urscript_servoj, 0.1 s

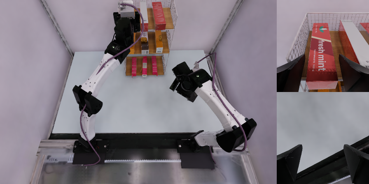R joints 29 76 81 -77 23 61, 240 -218 223, 44 -21 -87, -57 -82 -9, 85. L joints -34 118 132 -6 -35 4, 539 68 469, 99 2 11, 2 -100 1, 68. Camera -173 9 947, 50 1 -86, 0 -100 -2
servoj([0.5121, 1.3234, 1.4095, -1.3431, 0.4064, 1.0695]) # right
rq_move(10) # right
servoj([-0.5945, 2.0613, 2.3050, -0.1131, -0.6056, 0.0765]) # left
rq_move(59) # left

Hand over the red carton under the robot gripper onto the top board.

servoj([0.5121, 1.3234, 1.4095, -1.3431, 0.4055, 1.0695]) # right
rq_move(9) # right
servoj([-0.6217, 1.9940, 2.1646, -0.1318, -0.6287, 0.0489]) # left
rq_move(57) # left
